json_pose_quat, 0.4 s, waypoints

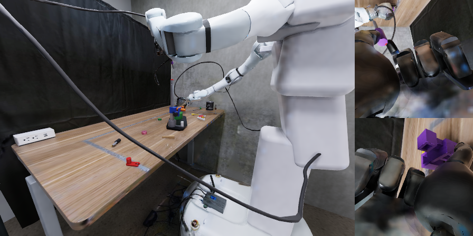R 742 -413 45, 45 -74 -49, -88 -44 -15, 85, tips -35 -114 246, -33 -216 246, -5 -143 145, 21 -138 143, 37 -147 131. L 547 26 446, 1 -51 -86, 85 -45 28, 13, tips -39 155 227, -40 180 226, -20 155 132, 0 156 130, 15 166 116. Camera 20 779 294, 52 -82 -26, -84 -54 0
{"right": {"position": [0.742, -0.413, 0.045], "rotation": [0.207, 0.713, -0.486, 0.460], "gripper": 0.085, "thumb": [-0.035, -0.114, 0.246], "index": [-0.033, -0.216, 0.246], "middle": [-0.005, -0.143, 0.145], "ring": [0.021, -0.138, 0.143], "little": [0.037, -0.147, 0.131]}, "left": {"position": [0.547, 0.026, 0.446], "rotation": [0.235, 0.844, 0.467, -0.124], "gripper": 0.013, "thumb": [-0.039, 0.155, 0.227], "index": [-0.040, 0.180, 0.226], "middle": [-0.020, 0.155, 0.132], "ring": [0.000, 0.156, 0.130], "little": [0.015, 0.166, 0.116]}}

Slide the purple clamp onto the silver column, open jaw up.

{"right": {"position": [0.748, -0.426, 0.033], "rotation": [0.205, 0.712, -0.488, 0.460], "gripper": 0.087, "thumb": [-0.034, -0.115, 0.246], "index": [-0.033, -0.215, 0.246], "middle": [-0.005, -0.142, 0.145]}, "left": {"gripper": 0.000, "index": [-0.040, 0.179, 0.226]}}
